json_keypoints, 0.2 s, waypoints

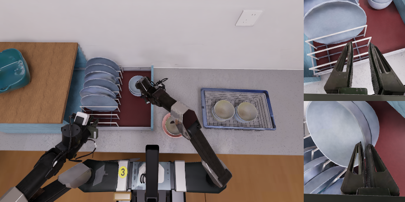R 439 49 109, 51 28 -81, -71 -40 -59, 2. L 222 253 271, 80 -24 -55, -29 -96 0, 19. Camera 5 -1 1025, 38 0 -92, 1 -100 1
{"right": {"points": [377.8, 14.7, 206.2, 447.2, 53.3, 115.5, 431.3, 44.4, 102.4]}, "left": {"points": [126.3, 281.4, 337.3, 216.5, 234.0, 271.1, 227.9, 271.7, 271.3]}}

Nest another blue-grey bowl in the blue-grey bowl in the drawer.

{"right": {"points": [379.0, 16.4, 196.5, 446.1, 53.7, 103.7, 431.9, 45.6, 92.3]}, "left": {"points": [126.3, 281.4, 337.3, 216.4, 233.6, 271.0, 228.0, 272.1, 271.2]}}
